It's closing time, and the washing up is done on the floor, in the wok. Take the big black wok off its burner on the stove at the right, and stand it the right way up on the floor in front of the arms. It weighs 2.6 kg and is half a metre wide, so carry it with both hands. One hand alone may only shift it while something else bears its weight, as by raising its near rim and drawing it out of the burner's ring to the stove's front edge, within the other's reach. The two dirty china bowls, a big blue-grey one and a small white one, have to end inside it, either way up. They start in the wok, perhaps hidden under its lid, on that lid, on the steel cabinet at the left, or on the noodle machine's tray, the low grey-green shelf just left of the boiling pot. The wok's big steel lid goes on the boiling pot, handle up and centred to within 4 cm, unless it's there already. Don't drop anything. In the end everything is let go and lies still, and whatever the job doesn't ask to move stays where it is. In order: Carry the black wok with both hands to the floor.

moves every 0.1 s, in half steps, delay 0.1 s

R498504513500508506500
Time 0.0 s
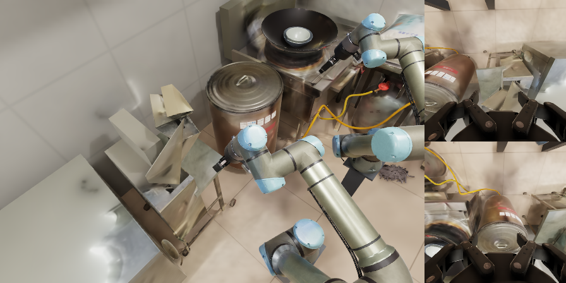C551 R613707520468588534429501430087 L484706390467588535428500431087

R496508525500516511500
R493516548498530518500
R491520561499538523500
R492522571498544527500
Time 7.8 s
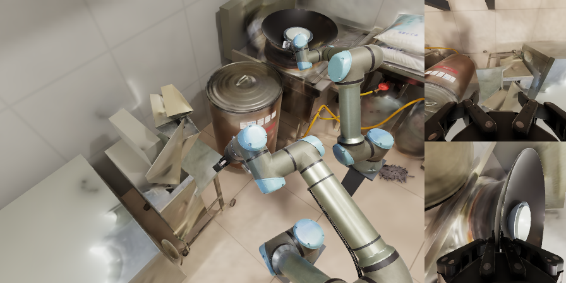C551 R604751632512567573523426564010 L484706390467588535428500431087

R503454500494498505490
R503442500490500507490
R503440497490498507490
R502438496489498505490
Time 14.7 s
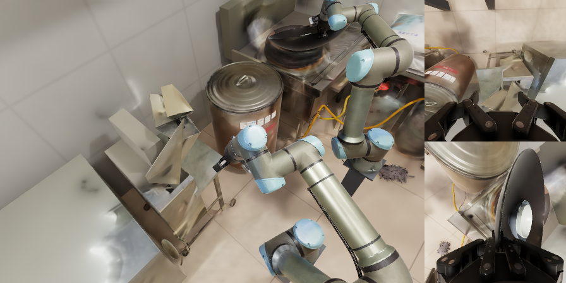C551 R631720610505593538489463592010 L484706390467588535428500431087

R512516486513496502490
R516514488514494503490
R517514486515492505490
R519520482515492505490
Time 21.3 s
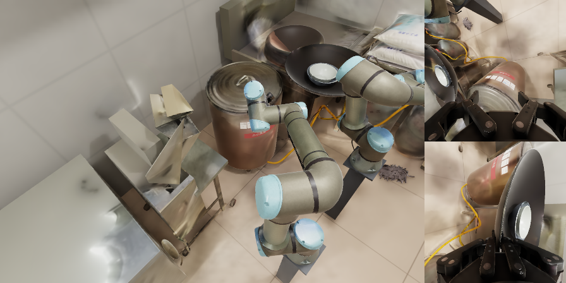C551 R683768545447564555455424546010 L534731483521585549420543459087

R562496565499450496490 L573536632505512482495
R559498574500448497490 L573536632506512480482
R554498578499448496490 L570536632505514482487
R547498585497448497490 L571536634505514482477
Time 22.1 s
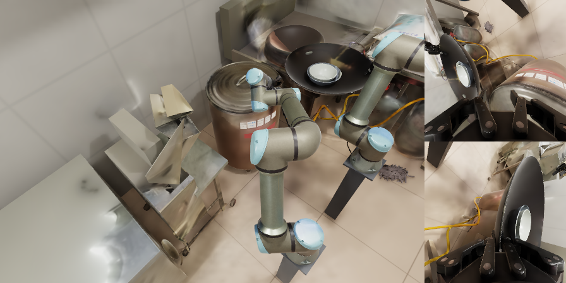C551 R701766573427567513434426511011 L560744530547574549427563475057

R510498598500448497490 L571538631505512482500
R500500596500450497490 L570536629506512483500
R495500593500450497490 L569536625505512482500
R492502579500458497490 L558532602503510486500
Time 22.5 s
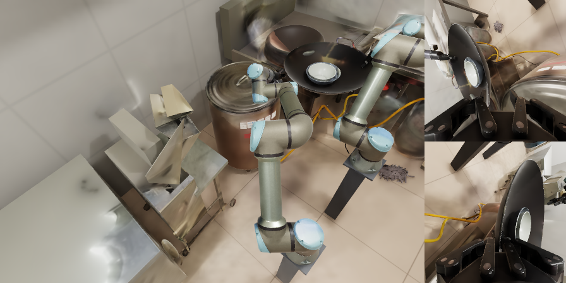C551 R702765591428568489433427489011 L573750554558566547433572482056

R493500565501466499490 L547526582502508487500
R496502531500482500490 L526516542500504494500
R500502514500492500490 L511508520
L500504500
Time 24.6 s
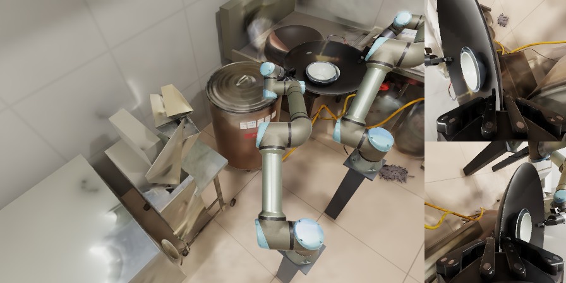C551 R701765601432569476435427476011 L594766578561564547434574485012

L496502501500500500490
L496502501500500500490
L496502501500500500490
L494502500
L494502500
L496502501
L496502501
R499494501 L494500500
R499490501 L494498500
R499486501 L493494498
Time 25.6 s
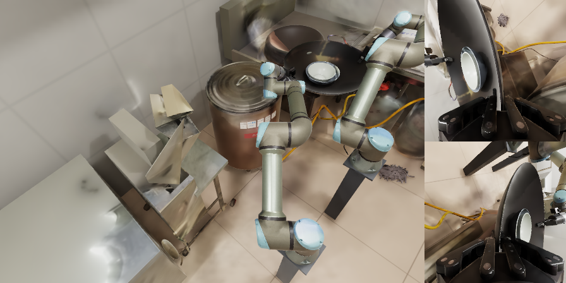C551 R701765601432569475435427476011 L594766578561564547434574485010

R500486500 L496488498
R499482499499500499490 L494480497499500499490
R497480497 L494472497
R497474497497500497490 L493462498
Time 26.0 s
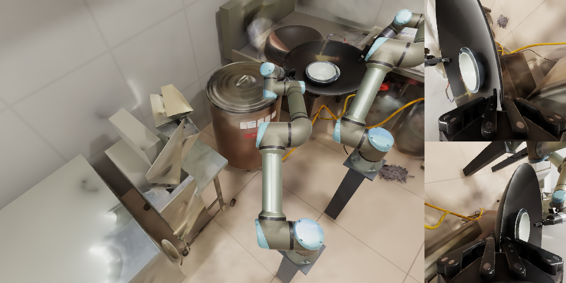C551 R700763601432569475435428476010 L594767578561565545434573484009

R496470496 L493454498501500499491
R495458494496500498490 L492444497500500497491
R493454493 L490440495
R496464496 L492450497
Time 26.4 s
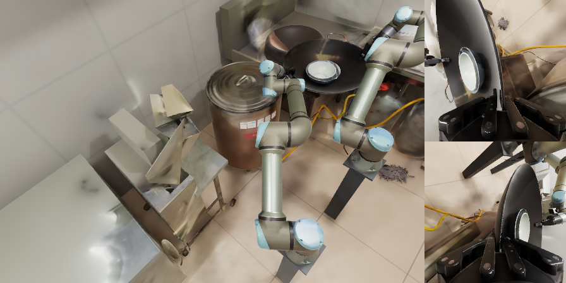C551 R700758600433569473435428478010 L593763577562565544434573482009

R497484497 L494466500
R500492500 L496476501
R500492500 L496478501
R500492500 L496478501
R500492500 L496478501
R499492501 L496476501
R499492501 L496476501
R500492500 L496476501
R500492500 L496478501
R500492500 L496478501
R500492500 L496478501
R500492500 L496478501
R479490487 L479474481501498499491
R461488473500498500490 L464470459500496500491
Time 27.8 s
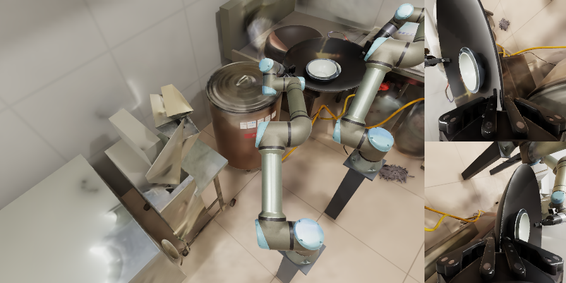C551 R699756599433569472435428478010 L593761576562565544435574482009

R428480453500496500490 L436462429500492500491
R414474444499492501490 L420454416503492500491
R388468425499490501490 L397450391503490500491
R372466414499490501490 L385446375501490501491
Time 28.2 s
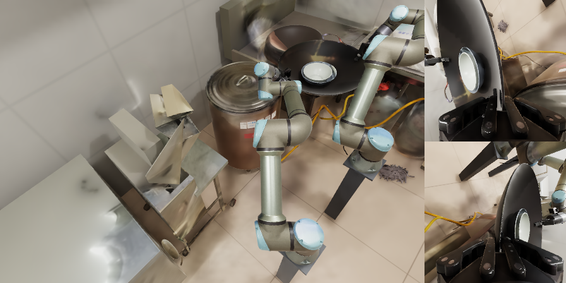C551 R687754591434568469436427477010 L581758563560566545435573478009

R360466404499490501490 L374446361501488501491
R356468403499490501490 L372448359501488501491
R353472400499488501490 L374456358503488500491
R353476397500488500490 L371458358503488500491
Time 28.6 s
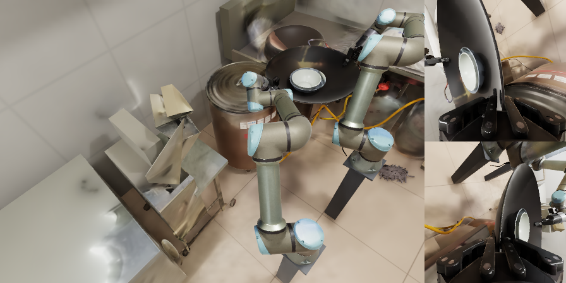C551 R663749574436568464438426473010 L559752539556568548437572472009

R353480394499490501490 L374466358503490500491
R354484393499490501490 L374470358503490500491
R357488390499492501490 L377478358503490500491
R359492388500492500490 L380484355503490500491
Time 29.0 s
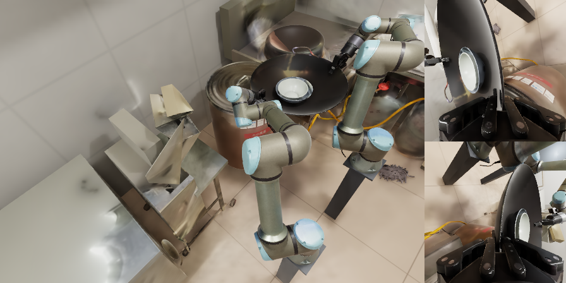C551 R637747555439567458440426469010 L536749512552568552439572467009

R365498383501492501490 L385488352504492502491
R368502380501490501490 L391494350504492502491
R379508375501490501490 L401500346503492500491
R383510374500492500490 L407506343503490500491
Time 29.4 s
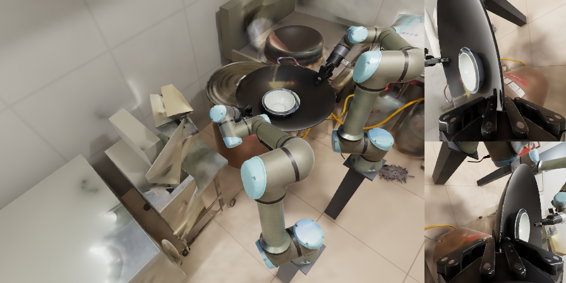C551 R614747535441567455442426465010 L516750485548568555440572464009

R395518368500492500490 L418510341503492500491
R399522367499492501490 L424516341503492500491
R408528364499492501490 L431522340503492500491
R410532364499492501490 L435526341503492500491
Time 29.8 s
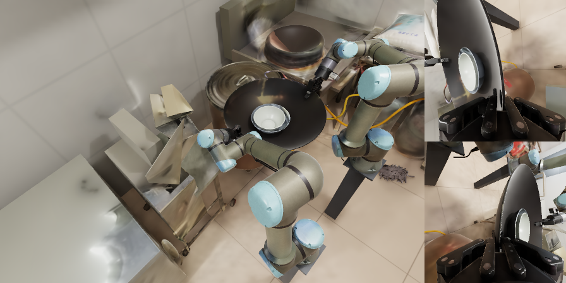C551 R595751511444568452444427462010 L500754456545568558443572460009

R427550373501492501490 L452542350503492500491
R441566382500492503490 L466558359503492500491
R472590403500492503490 L496584382503492500491
R490600419499494501490 L511594401504492502491
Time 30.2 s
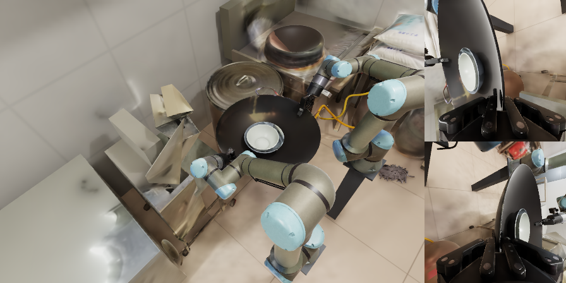C551 R583762489447568449446427459010 L492764429542568560445572457009

R514610442499494501490 L534604432503494500491
R524610455 L541604447
R533612471499496501490 L550604466503498500491
R536610474 L553606469503496500491
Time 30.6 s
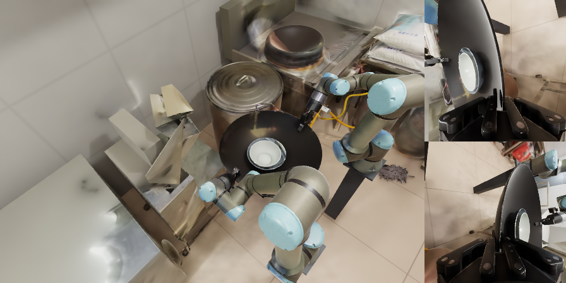C551 R586781480449568447448427457010 L497784415539568562447572455009

R537608478499496501490 L552606476
R537608478 L550606477
R533610485 L547606486501498499491
R533612488499498501490 L546608490
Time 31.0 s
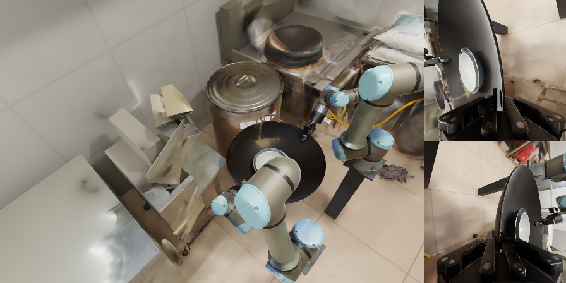C551 R593802477450568446449427455010 L506804410537568564448572454009

R528610495 L540608498
R527610497 L535608502
R521612499 L529610508
R517612500 L525612509
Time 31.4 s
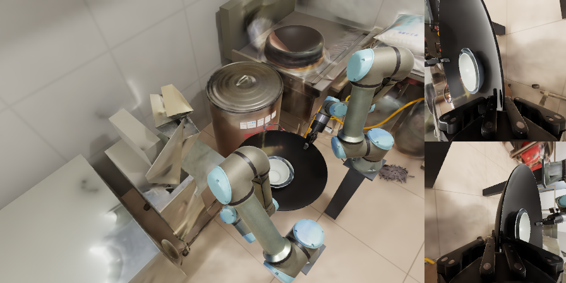C551 R599822477451568445449427454010 L512824409537568564448572454008

R506616497 L514614506
R496618493497498500490 L507616499503498500492
R478620488 L493620490
R467620482497496500490 L485622481503496500492
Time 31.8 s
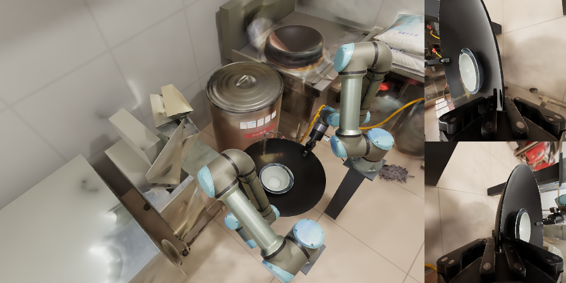C551 R601844478452568445449427454010 L514846409536568564449572453008

R453620476497496503490 L472620474503496500492
R447620473497494503490 L468618469503494500492
R443622471497496503490 L464620468
R446622472497496500490 L467622468501496499492
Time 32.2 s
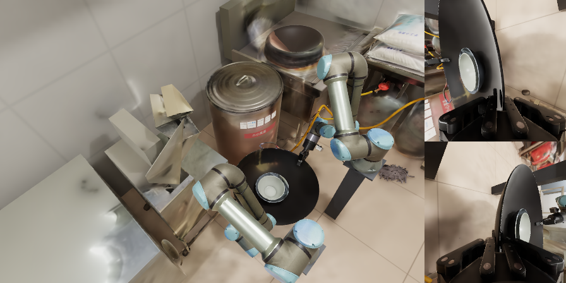C551 R593867475454568444451427452010 L509868404534568566450572451008

R450628473497496500490 L470628471
R453632476 L474632472501496499492
R461642476497496503490 L479640478
R468644478 L485644481503496500491
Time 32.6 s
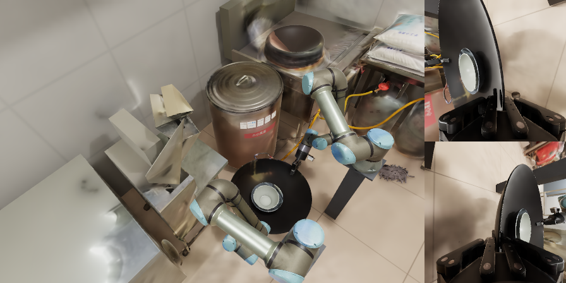C551 R585891472456569442452427451010 L503892398532568566452572450008

R479654481 L490654487
R485658481 L496660490
R493662484 L502664496
R498664486 L507666496
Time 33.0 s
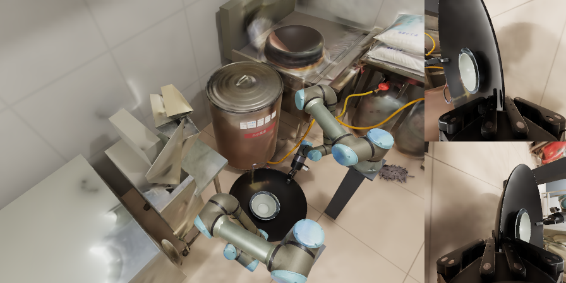C551 R582920470456568442453427450010 L501921395531568567452572449008

R502654487 L509654497
R502642487 L509642497
R502614490 L506612500
R502594490 L506594500
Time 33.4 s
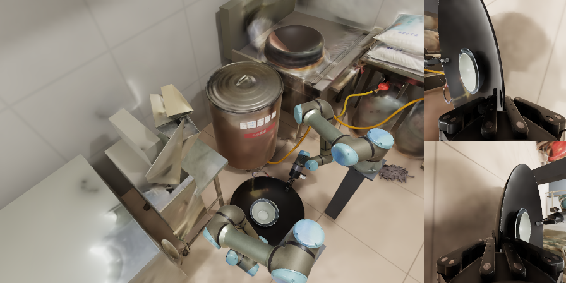C551 R583948469456568442453427450010 L502949393531568567452572449008

R500562492 L504562502
R499546493 L501548501
R497520494 L500520503
R497508494 L500508503
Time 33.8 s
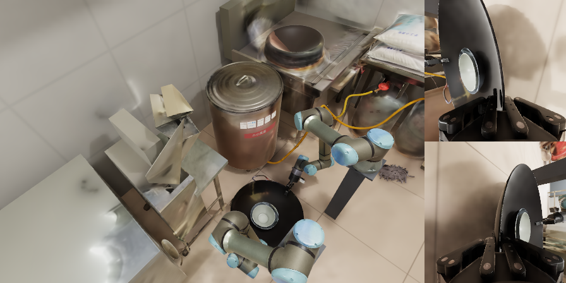C551 R583960469456568442453427450010 L502961393531568567452572449008

R497496494 L500496506
R497496494 L500496506
R497496494 L500496506
R497496494 L500496506
R497496494 L500496506
R497496494 L500496506
R497496494 L501496504
R497496494 L501496504
R497496494 L501494504
R497496494 L500496506
R497496494 L500496506
R497496494 L500496506
R497496494 L501496504
R497496494 L501496504
R497496494497500500529 L501496504501500499531
R497496494497500500529 L501496504501500499531
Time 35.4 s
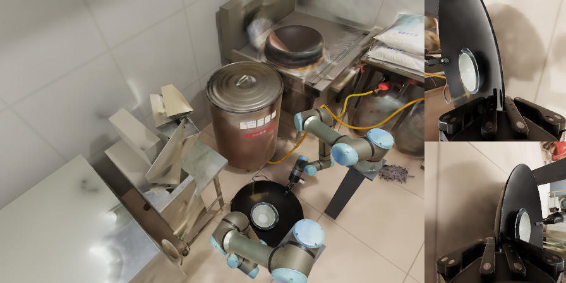C551 R583961469456568442453427450010 L502962393531568567452572449008

R497496494497500500529 L501496504501500499531
R500500500500500500519 L500500500500500500518
R500500500500500500507 L500500500500500500505
hold
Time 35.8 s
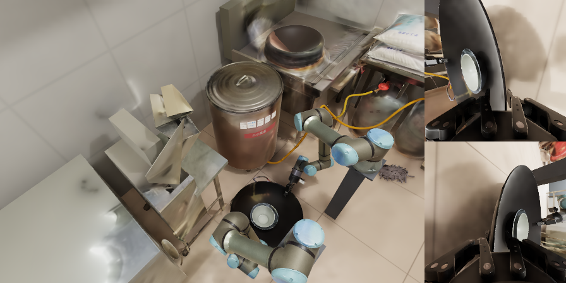C551 R583960468456568441453427451039 L503962393531567567453572449039

hold
hold
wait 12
R511484514 L493484484
R520468527 L485468470
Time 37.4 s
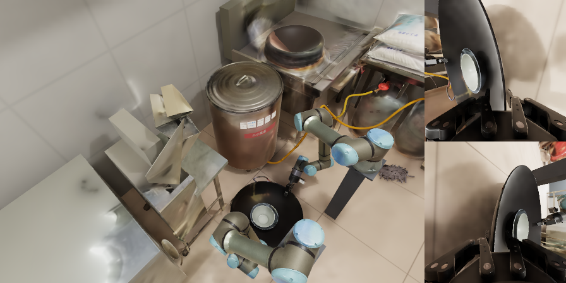C551 R583960468456568441453427451039 L502962393531567567453572449039

R535440546 L475438447
R541424558 L466422441
R537396551500500500519 L470394448500500500519
R526380536500500500519 L476380465501500501519
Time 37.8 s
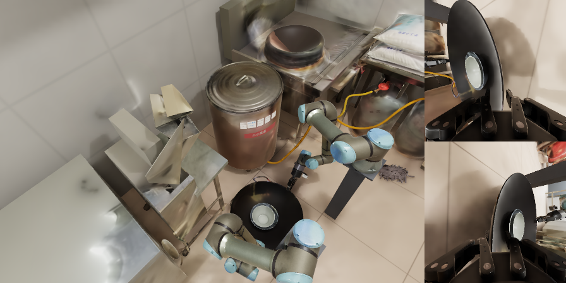C551 R589949476456567441453426451039 L499952384531567567453572449040

R511374514500500500538 L486372485500500500537
R505378509501500499525 L492376494501500501523
R500402503501500499529 L496398501500500500529
R501420501500500500520 L496418501501500501515
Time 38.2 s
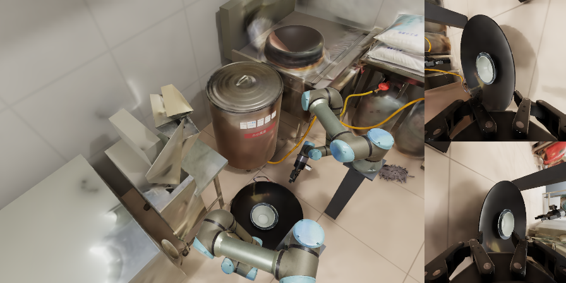C551 R591928479456568441453427451072 L497930380532567567453572449074

R501458501500500500510 L496456501500500500510
R500480500 L496480501
L496498501
L496498501
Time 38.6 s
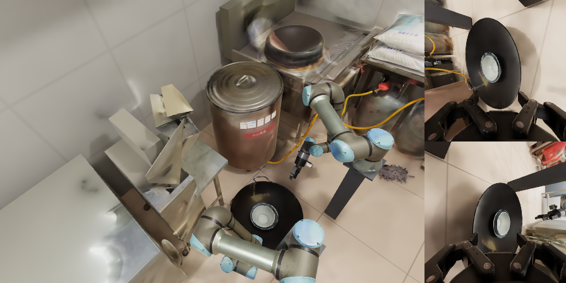C551 R591920479456568441453427451087 L497923380532567567453573450087

L496498501
L497498503
hold
hold
hold
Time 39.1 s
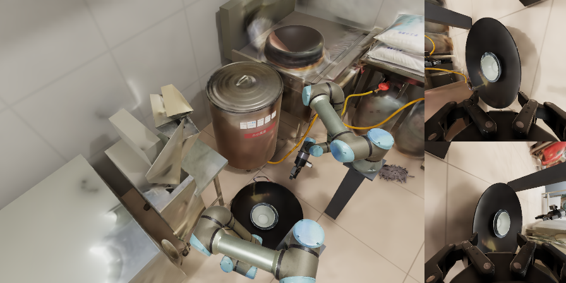C551 R591920479456568441453427451087 L497922381532567567453572450087

hold
hold
hold
hold
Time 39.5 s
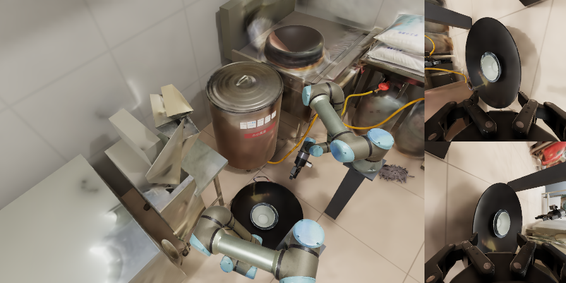C551 R591920479456568441453427451087 L497922381532567567453572450087

hold
hold
hold
hold
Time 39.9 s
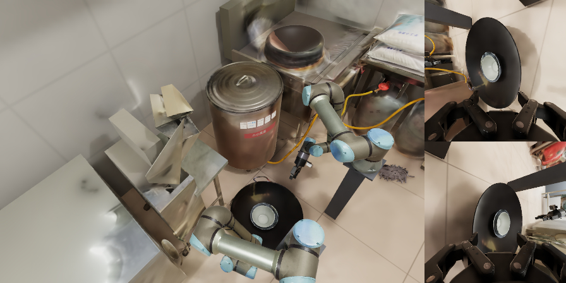C551 R591920479456568441453427451087 L497922381532567567453572450087

hold
hold
hold
hold
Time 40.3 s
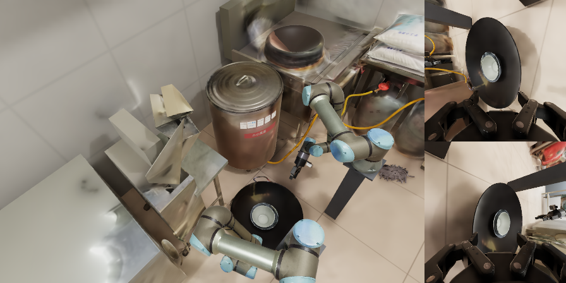C551 R591920479456568441453427451087 L497922381532567567453572450087

done
